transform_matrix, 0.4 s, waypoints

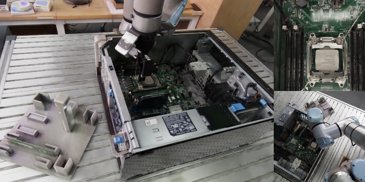R 334 -92 87, -1 0 -100, 100 -1 -1, 87. Camera 760 -284 489, -62 30 -73, 30 95 13
matrix: 0.009 1.000 -0.007 0.334 1.000 -0.009 -0.001 -0.092 -0.001 -0.007 -1.000 0.087; gripper: 0.087

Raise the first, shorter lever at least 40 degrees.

matrix: 0.009 1.000 -0.002 0.331 1.000 -0.009 -0.003 -0.096 -0.003 -0.002 -1.000 0.088
